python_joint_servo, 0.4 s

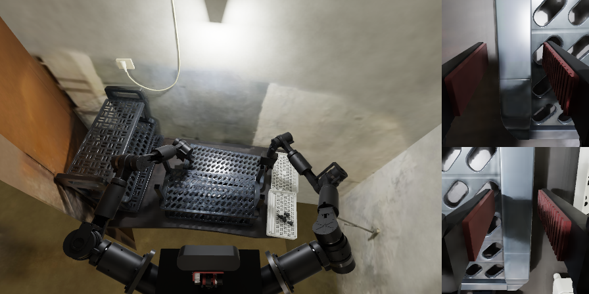R joints -45 56 61 -60 56 84 38, 589 -333 70, 5 0 -100, -19 -98 -1, 40. L joints -6 78 53 -45 -144 40 -27, 654 183 57, 21 -4 -98, -20 -98 0, 50. Camera -93 -11 1461, 52 -2 -85, 0 -100 3
right.servo_j([-0.793, 0.986, 1.072, -1.043, 0.985, 1.461, 0.667])
right.gripper.move(0.040)
left.servo_j([-0.105, 1.363, 0.919, -0.789, -2.506, 0.699, -0.466])
left.gripper.move(0.050)

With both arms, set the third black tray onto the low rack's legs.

right.servo_j([-0.794, 0.986, 1.072, -1.042, 0.984, 1.461, 0.666])
right.gripper.move(0.000)
left.gripper.move(0.051)
